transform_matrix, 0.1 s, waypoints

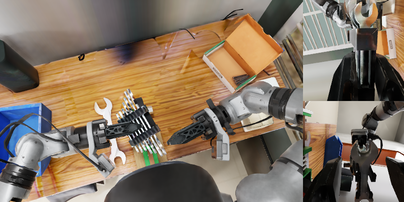R 158 -54 153, -20 98 -4, -15 1 99, 53. L 208 14 162, -7 -100 -2, 18 1 -98, 19. Camera 87 15 698, 30 -8 -95, -27 -96 0
right matrix: -0.968 -0.147 -0.202 0.158 -0.205 0.012 0.979 -0.054 -0.141 0.989 -0.042 0.153; gripper: 0.053
left matrix: -0.982 0.177 -0.066 0.208 0.069 0.010 -0.998 0.014 -0.176 -0.984 -0.022 0.162; gripper: 0.019

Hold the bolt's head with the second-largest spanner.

right matrix: -0.965 -0.161 -0.206 0.156 -0.210 0.002 0.978 -0.041 -0.157 0.987 -0.036 0.155; gripper: 0.054
left matrix: -0.983 0.170 -0.063 0.208 0.065 0.007 -0.998 0.014 -0.170 -0.985 -0.018 0.162; gripper: 0.000
